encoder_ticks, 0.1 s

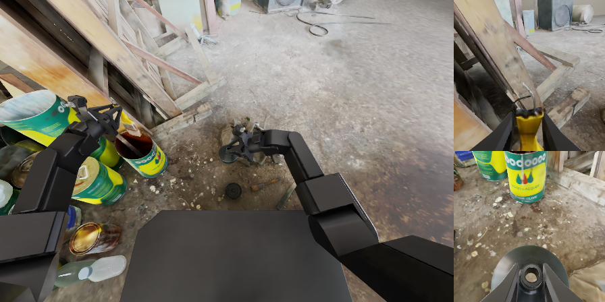R joints -19 6 15 -72 -9 67 31, 520 16 275, 15 83 -54, 98 -17 0, 22. L joints 5 -35 8 81 29 -26 -6, 609 410 401, 97 -23 -12, -24 -97 -9, 26. Torso joints 315. Base. Camera 217 26 784, 50 0 -86, 0 -100 0
1828,2118,2224,1226,1940,2813,2405,22,2100,1649,2142,2965,2374,1753,1980,26,315,0,0,2048

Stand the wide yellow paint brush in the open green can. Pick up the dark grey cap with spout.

1828,2118,2224,1223,1937,2813,2405,0,2100,1649,2142,2964,2374,1753,1980,0,315,0,0,2048
